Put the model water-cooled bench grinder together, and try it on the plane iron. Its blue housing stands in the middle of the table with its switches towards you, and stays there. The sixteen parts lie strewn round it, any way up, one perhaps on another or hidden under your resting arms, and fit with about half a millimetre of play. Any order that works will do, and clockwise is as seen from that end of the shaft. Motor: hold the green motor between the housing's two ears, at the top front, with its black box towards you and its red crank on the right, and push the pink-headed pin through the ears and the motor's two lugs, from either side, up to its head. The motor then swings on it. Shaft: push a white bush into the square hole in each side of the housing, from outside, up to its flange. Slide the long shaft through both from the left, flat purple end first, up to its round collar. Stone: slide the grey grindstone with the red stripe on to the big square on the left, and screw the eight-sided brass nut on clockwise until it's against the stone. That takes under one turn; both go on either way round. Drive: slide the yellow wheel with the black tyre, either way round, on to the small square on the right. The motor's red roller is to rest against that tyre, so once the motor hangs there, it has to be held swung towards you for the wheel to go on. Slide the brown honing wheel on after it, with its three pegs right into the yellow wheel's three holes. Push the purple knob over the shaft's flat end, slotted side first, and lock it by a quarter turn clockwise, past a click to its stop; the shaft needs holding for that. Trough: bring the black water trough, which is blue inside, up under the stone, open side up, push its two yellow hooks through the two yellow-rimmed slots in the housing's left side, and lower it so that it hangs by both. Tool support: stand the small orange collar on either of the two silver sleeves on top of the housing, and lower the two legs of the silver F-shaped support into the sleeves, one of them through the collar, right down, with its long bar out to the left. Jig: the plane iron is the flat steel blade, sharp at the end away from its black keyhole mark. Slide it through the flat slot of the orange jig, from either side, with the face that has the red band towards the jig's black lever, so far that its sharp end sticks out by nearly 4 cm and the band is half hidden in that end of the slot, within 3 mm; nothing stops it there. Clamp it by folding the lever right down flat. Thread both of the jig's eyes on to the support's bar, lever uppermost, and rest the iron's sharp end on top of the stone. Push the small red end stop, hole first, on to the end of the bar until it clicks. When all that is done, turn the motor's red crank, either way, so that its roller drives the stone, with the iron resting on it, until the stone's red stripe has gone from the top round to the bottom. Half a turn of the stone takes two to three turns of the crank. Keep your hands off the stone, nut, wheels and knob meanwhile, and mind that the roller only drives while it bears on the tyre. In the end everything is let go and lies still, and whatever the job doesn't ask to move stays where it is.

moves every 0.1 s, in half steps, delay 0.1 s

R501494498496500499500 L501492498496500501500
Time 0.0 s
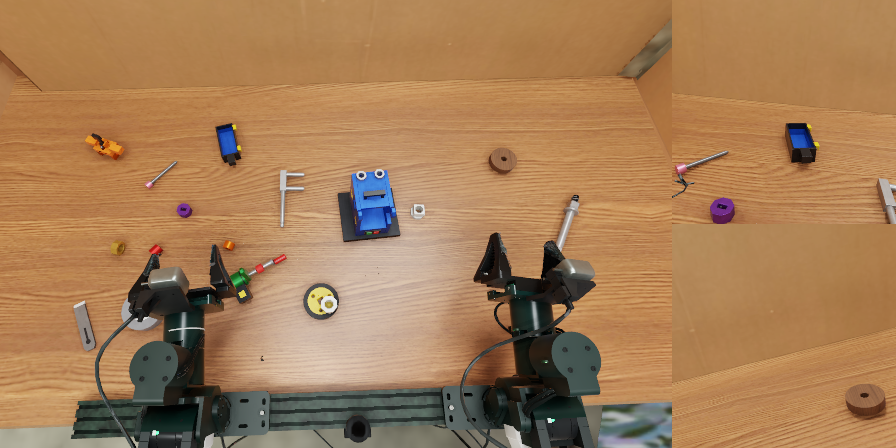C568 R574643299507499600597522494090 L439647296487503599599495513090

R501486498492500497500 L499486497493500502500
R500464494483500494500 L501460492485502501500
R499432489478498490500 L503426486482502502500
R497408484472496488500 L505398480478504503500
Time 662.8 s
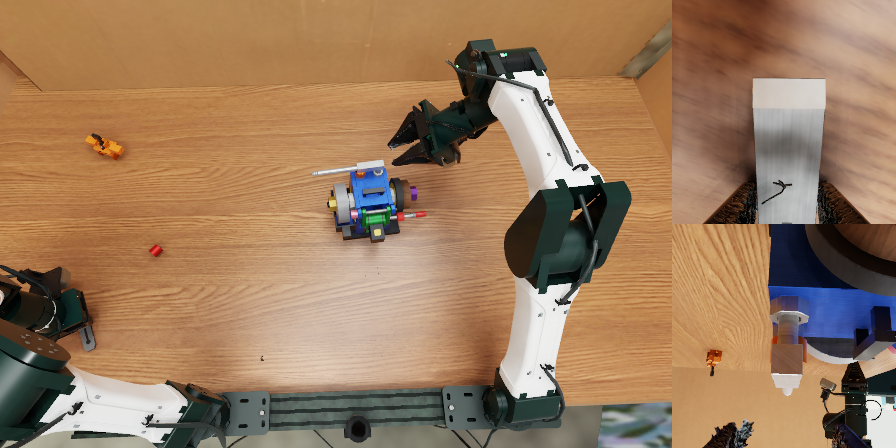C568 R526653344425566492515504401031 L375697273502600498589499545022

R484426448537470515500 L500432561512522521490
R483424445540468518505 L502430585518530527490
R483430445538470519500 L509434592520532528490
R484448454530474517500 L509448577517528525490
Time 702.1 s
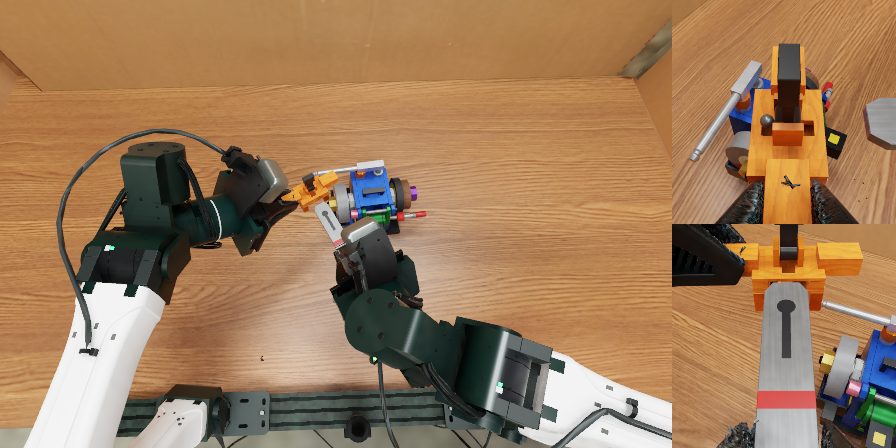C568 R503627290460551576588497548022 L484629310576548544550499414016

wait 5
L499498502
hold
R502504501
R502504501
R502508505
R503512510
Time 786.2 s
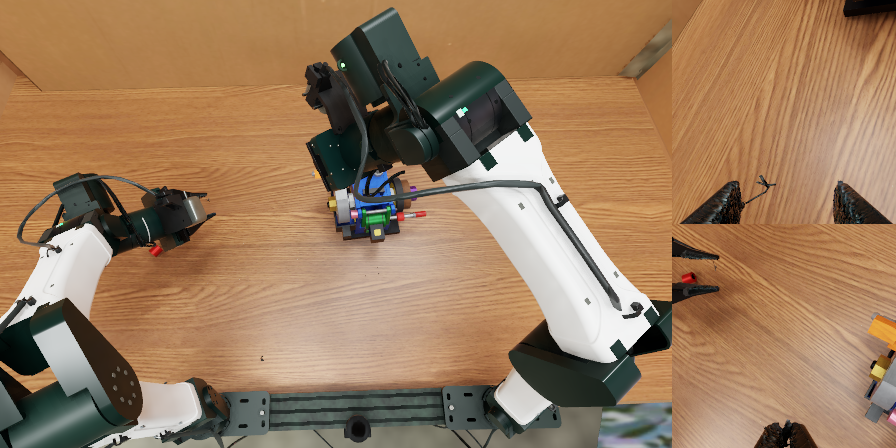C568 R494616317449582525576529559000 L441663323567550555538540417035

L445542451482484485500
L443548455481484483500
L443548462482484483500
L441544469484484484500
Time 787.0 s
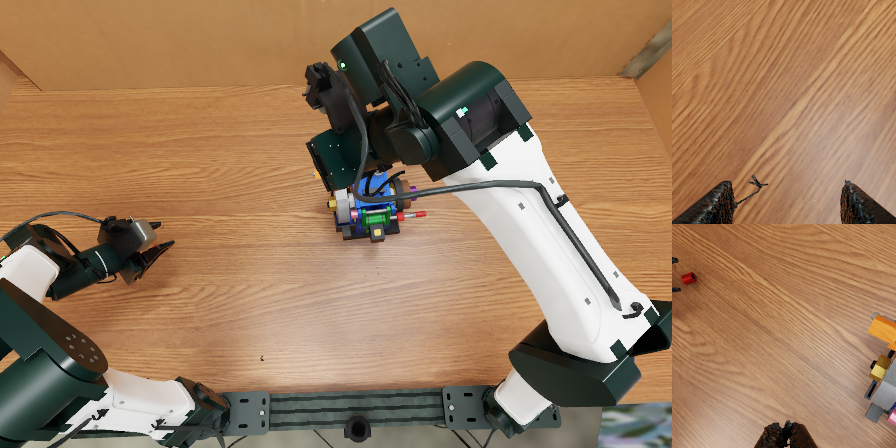C568 R494616317449582525576529559000 L419673313560552561559522423038

L465534479493488485500
L460536474491486482500
L452546469488484479500
L467536474491488482500
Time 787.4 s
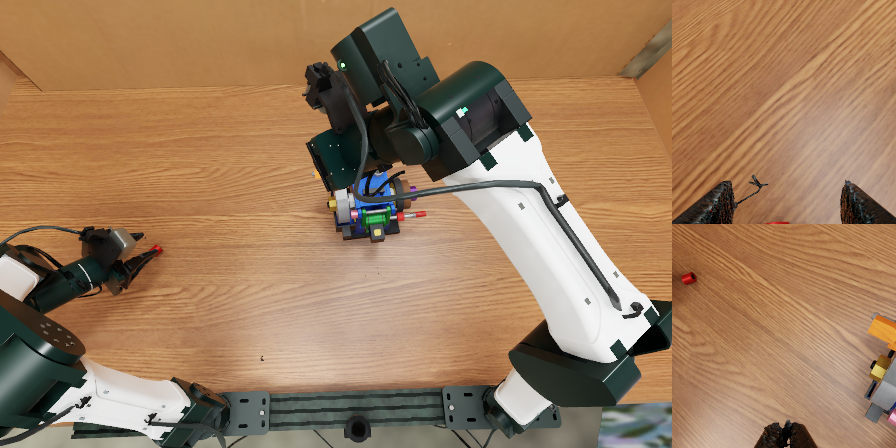C568 R494616317449582525576529559000 L408679309556552564569514429038

L477530480494490485500
L484526480494492487500
L484528478494492485500
L490526480494494485500
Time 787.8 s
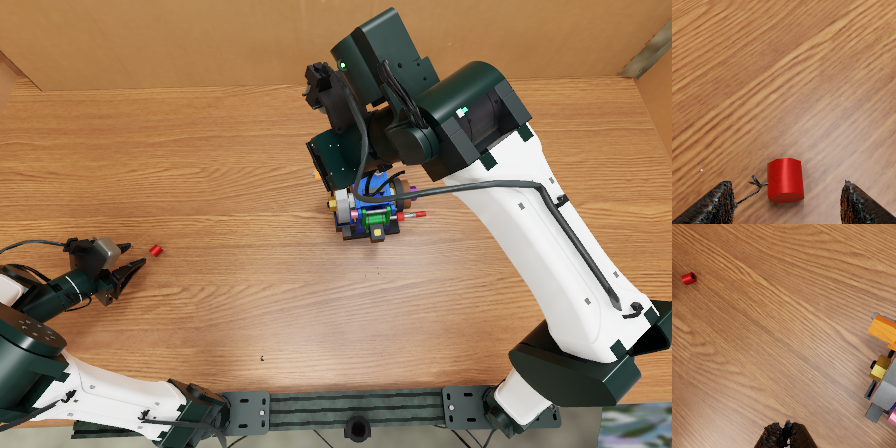C568 R494616317449582525576529559000 L401683306554551567574509433038

L493524483494494487500
L498520487496496488500
L504516489496498488500
L504518489496498488500
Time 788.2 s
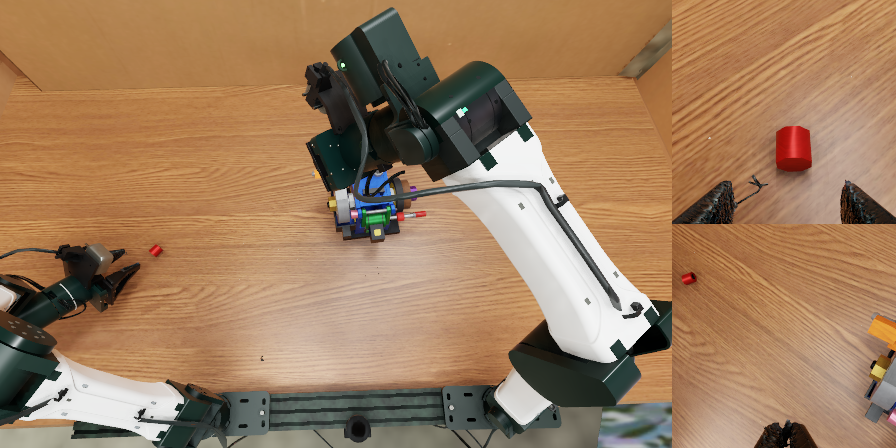C568 R494616317449582525576529559000 L398685304553551568576506436038

L504518489496496488500
L501520485496496488500
L503520486496496488500
L508516490496498488500
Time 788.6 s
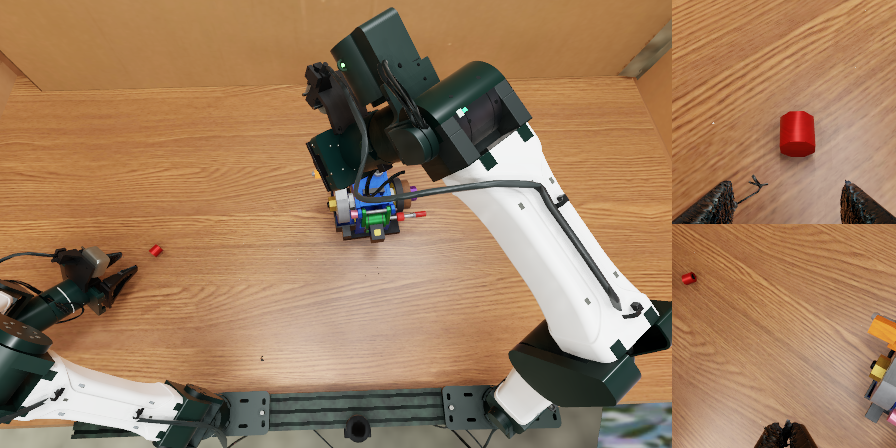C568 R494616317449582525576529559000 L396686303552550569578505437038

L511514493496500488500
L513512494497500490500
L513512494497500490500
L515512494497500490500
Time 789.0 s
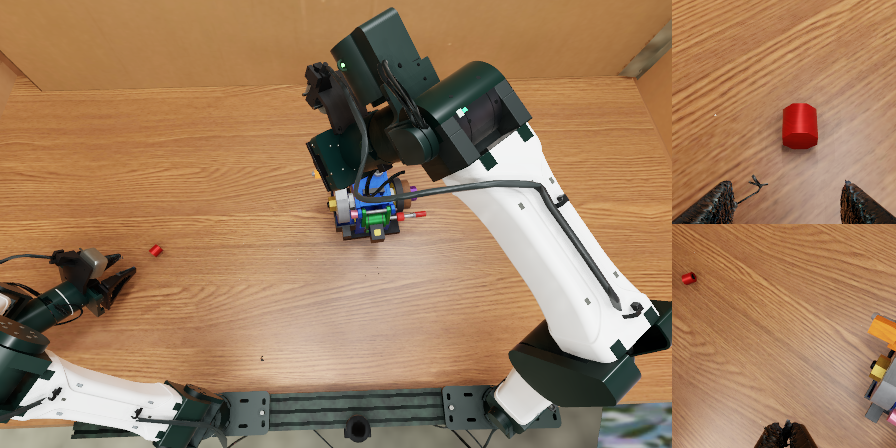C568 R494616317449582525576529559000 L396687302552550569578504438038

L515512494497500490500
L515510494497500490500
L512506496498500493500
L510504497
L508502496
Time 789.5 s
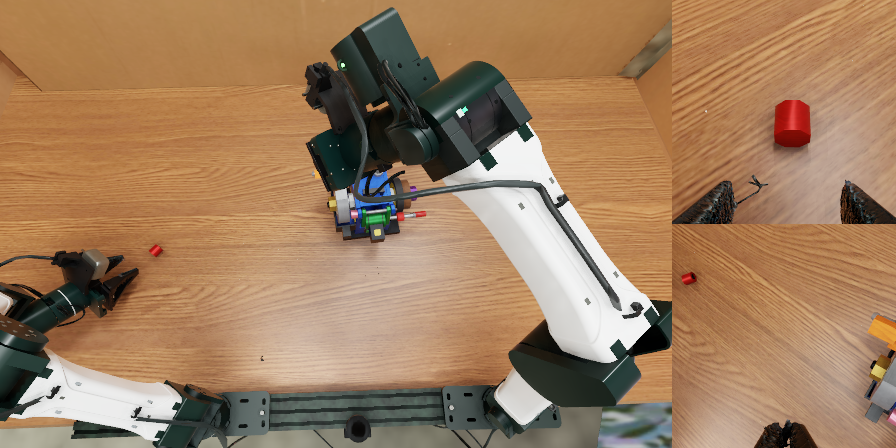C568 R494616317449582525576529559000 L396688302553550568578502438038

L507502498
L505502498
hold
hold
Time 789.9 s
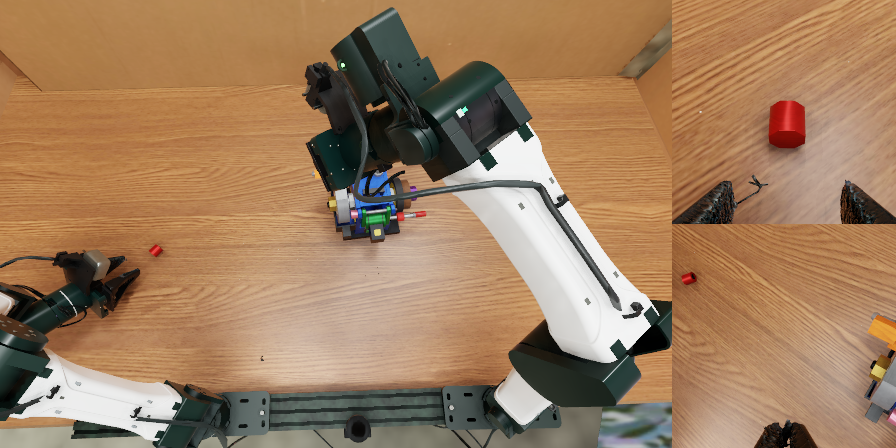C568 R494616317449582525576529559000 L397688302554549568578501438038

hold
hold
L511508512
L520516522498502499500
L524522529
